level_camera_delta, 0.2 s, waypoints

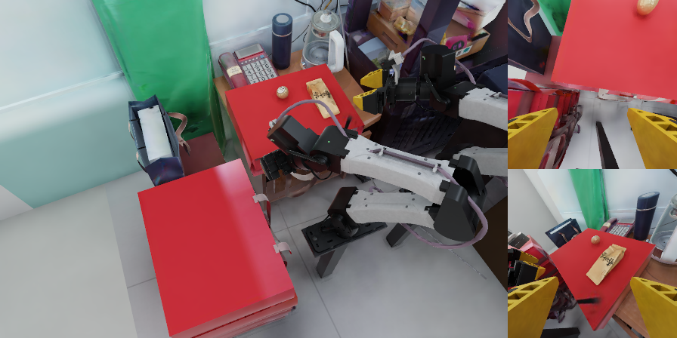R 256 724 661, -91 31 29, 38 28 88, 94. L 52 785 497, -24 81 53, 88 -4 47, 93. Camera 916, -3 86 51, 100 4 0

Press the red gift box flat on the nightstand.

R500500500 L501483493496499501501
